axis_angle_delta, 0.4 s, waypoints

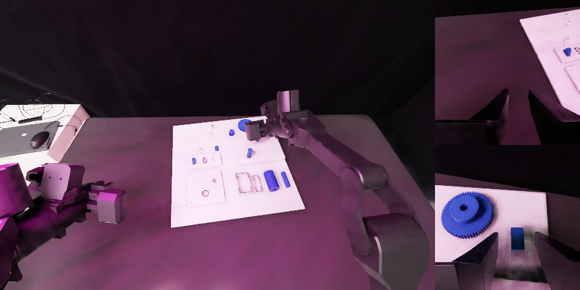R 651 -162 37, 70 16 -70, 22 -98 0, 34. L 369 273 161, 76 -11 -64, -15 -99 0, 20. Camera 185 7 548, 60 1 -80, -1 -100 -3

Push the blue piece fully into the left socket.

right position: 0.3 0.0 -0.4; rotation: -0.93 0.27 0.26 0.1; gripper: 3.2
left position: 0.0 0.0 0.0; gripper: 2.1
